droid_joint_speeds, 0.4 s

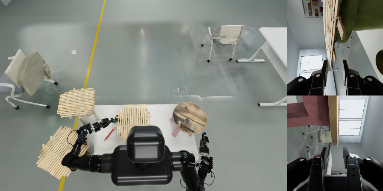R joints -38 -9 114 78 -61 22 33, 236 -530 250, 96 -26 -6, 5 -1 100, 33. L joints -11 42 -61 -66 64 -51 -34, 373 251 265, 50 -84 -19, -10 16 -98, 28. Camera -95 5 1431, 52 -3 -85, -2 -100 2

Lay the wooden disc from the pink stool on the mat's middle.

[0.00, 0.00, 0.00, 0.00, 0.00, 0.00, 0.00, 0.63, -0.03, 0.06, 0.00, 0.04, -0.02, -0.08, 0.00, 0.69]
